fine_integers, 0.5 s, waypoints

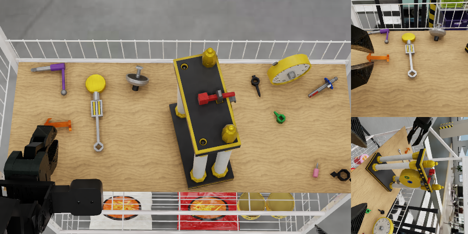R 425 -198 183, 60 72 -35, 77 -64 -1, 90. L 555 256 68, 71 -5 -70, -70 0 -71, 16. Camera 238 30 1025, 35 0 -94, 1 -100 0
42462,-19848,18293,-20358,-9428,-14056,9038,55491,25554,6820,-17513,17902,-7883,1590

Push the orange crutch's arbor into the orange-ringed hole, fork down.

42460,-19848,18304,-20371,-9430,-14051,8969,56201,26024,6116,-17404,17853,-7859,1600
